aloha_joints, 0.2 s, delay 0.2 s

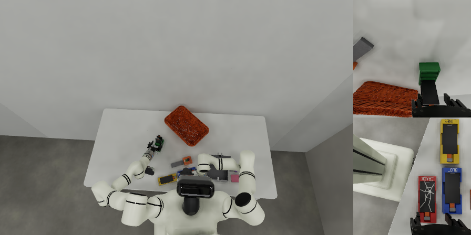R joints 60 102 -148 -102 56 86 -16, 215 -74 53, 1 0 -100, 97 26 1, 60. L joints -14 -88 137 93 5 -28 -243, 434 203 88, 74 -21 -64, 28 96 1, 53. Camera -90 48 1405, 48 1 -87, 0 -100 -1
[-0.238, -1.537, 2.392, 1.629, 0.090, -0.497, -4.242, 0.87, 1.043, 1.776, -2.582, -1.778, 0.977, 1.496, -0.284, 0.98]

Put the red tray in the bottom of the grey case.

[-0.238, -1.537, 2.392, 1.629, 0.090, -0.497, -4.242, 0.88, 1.001, 1.806, -2.616, -1.741, 0.930, 1.462, -0.311, 0.99]
